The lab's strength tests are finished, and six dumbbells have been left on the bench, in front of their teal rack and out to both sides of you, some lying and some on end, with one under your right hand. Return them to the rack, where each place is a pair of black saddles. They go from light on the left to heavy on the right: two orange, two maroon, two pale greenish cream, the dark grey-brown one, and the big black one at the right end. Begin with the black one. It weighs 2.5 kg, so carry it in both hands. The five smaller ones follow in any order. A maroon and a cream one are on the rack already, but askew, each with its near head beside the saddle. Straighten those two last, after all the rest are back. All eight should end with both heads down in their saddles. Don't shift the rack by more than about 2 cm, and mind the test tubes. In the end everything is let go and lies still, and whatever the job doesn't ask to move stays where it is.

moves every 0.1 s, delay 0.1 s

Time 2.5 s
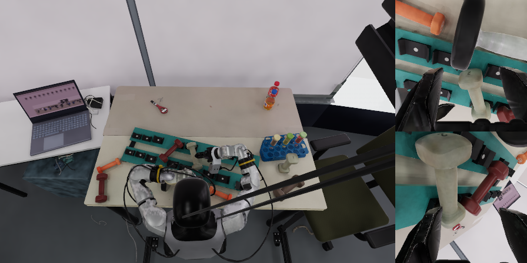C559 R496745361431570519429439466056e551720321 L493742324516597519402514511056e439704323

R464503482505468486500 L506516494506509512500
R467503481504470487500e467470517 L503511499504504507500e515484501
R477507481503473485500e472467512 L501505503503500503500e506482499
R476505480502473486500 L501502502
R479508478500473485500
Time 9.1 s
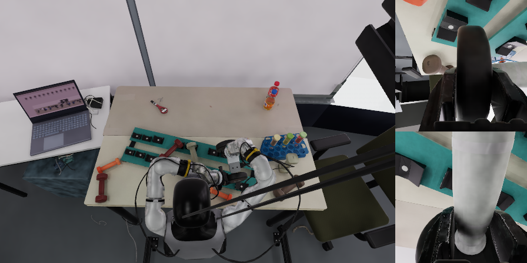C559 R535742361504595530402509483031e557687315 L533743331561576522481487597027e463688324

R530484513509519499490 L524494503502519492490
R531483513510519499490 L525493504502519491490
R531484508508519499490 L522494501501519493490
R530488502504519499490 L519496498499519495490
R525488500503516499490 L514495499499516496490
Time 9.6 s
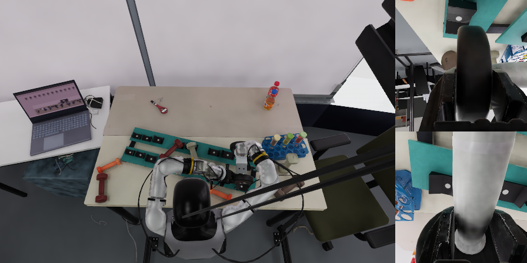C559 R552745360518595526402515512031e561690312 L541746331569573501510488599027e467692325

R521488499502514499490 L511496501500513497490
R512488500502509499490 L506496499500509499490
R507488500501506499490 L503497500500506499490
R503487504503503500490 L501495502
R501485506504501500490 L502494503
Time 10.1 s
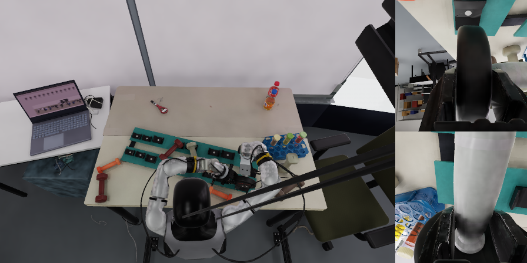C559 R559747356524596518405519525031e563690310 L543747330568572489526490596027e470694325

R500485508505500500490 L502494504
R500485509506500500490 L503494504
R500485509506500500490 L503494504
R500485509506500500490 L503494504
R499486509506500500490 L502495504
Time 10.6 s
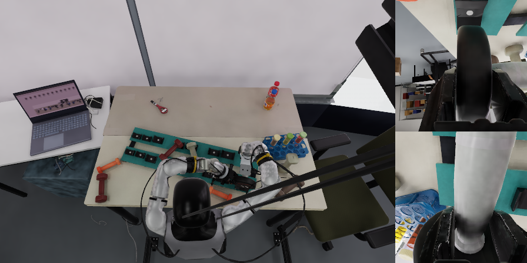C559 R559747356524596517405519526031e563690310 L543747330568572487528490595027e470694325

R498488508505500500490 L501496503
R497492506504500501490 L500498502
R497495505
R497496504
R497497503
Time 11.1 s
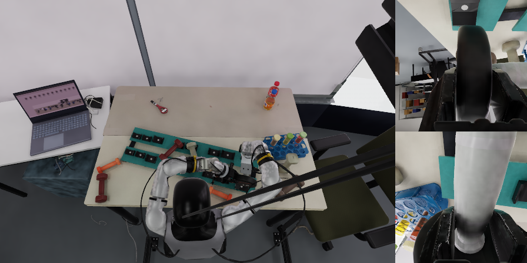C559 R560744357525595519406519526031e563689310 L544745331570571488527489596027e470694325

R498497503
R498497503
R498497503
R497497503
R497497503
R498497503
R498497503
R498497503
R497501504 L499504500500499501490
R497504504501499501490 L500508499
R496511503 L500514499499498500490
R497517502 L500520499
R497519502 L499523498
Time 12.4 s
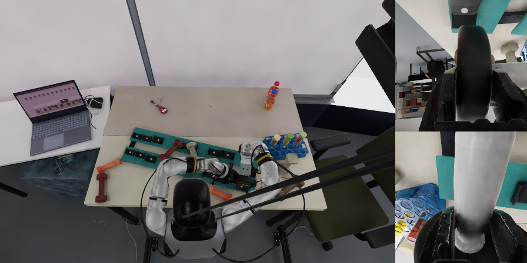C559 R560746357524595520405519525031e563690310 L544747331570571489525490596027e470695325

R497519503 L499523499
R497515504 L499520500
R498513503 L500517500
R498508503 L500512500
R498506503 L500510500
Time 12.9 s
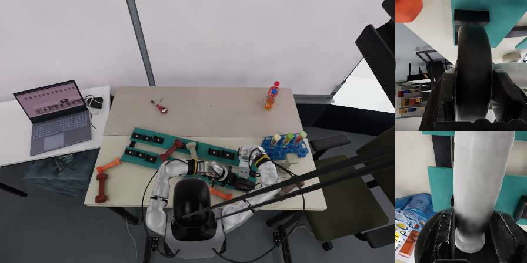C559 R559754357524595519405519525031e563693311 L544755330570570489524491597028e470700326

R498503502501499501520 L500507499501501501523
R497503502501499501520 L499506499501501501523
R496505500500499501516 L499504499501501501519
R500520487492499500500 L503499496e504496498
R499518485492499500500 L501497496e502493499
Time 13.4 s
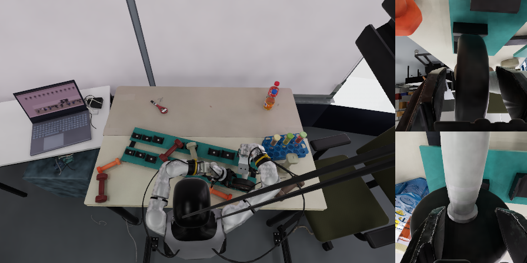C559 R558750362523593528405515528049e563692311 L543758331569572490523491597049e470702326

R499515484492499500500 L500494496
R498505485495500501500 L493488497
R495498486497500502500 L487484501
R493491486502504505500 L472481500501502502500
R490487486506506508500 L462481493500505505500
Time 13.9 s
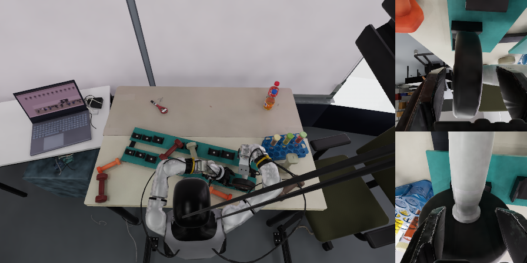C559 R559748359524593527405517528049e564691309 L540755332569572491523490597050e468698326

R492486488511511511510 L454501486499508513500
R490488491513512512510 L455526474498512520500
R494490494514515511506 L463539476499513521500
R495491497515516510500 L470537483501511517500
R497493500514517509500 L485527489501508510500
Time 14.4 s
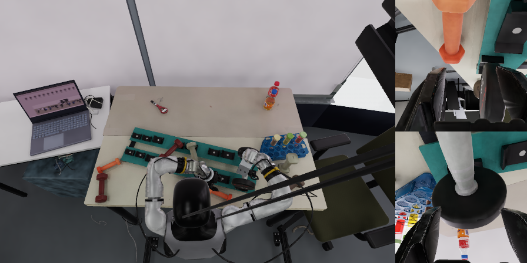C559 R558737357518588545413493548059e570690296 L522758326551584482534499594050e460691325

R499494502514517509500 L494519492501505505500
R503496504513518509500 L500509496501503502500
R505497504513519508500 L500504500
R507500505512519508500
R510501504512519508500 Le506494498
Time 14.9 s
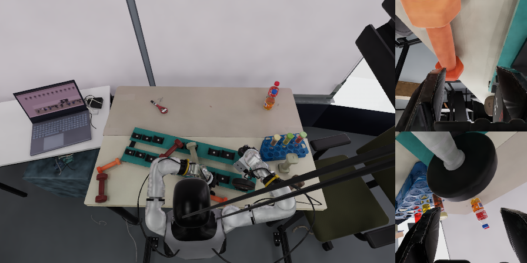C559 R560730360523577560432468566059e571690291 L519764324545587479538503593050e463693326

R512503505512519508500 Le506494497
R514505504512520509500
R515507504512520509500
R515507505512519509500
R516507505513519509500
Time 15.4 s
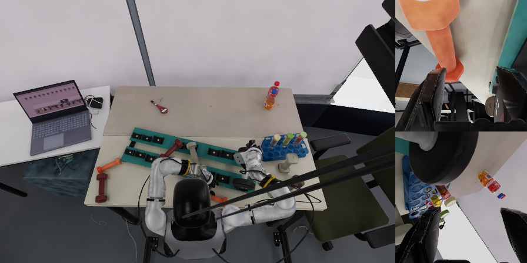C559 R565726364531566568457446572059e572690291 L519764324544587479539502592050e464692325

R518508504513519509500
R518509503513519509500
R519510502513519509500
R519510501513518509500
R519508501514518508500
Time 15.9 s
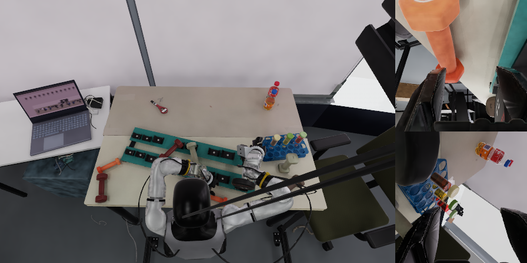C559 R572725368543554572490423564059e571692296 L519765324544587479539502592050e464692325

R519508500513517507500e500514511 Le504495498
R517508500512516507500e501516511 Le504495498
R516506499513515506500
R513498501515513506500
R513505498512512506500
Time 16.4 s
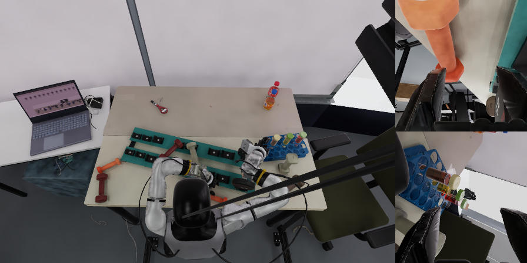C559 R579726369554546571515412546059e570697301 L519764324544587479540502592050e465691325

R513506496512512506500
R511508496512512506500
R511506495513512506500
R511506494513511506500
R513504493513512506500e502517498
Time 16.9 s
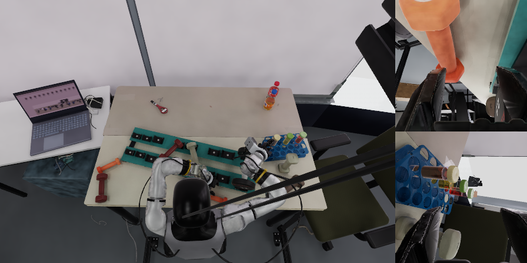C559 R584729368562540567533409524059e570705303 L519765323544587479539502592050e465691325

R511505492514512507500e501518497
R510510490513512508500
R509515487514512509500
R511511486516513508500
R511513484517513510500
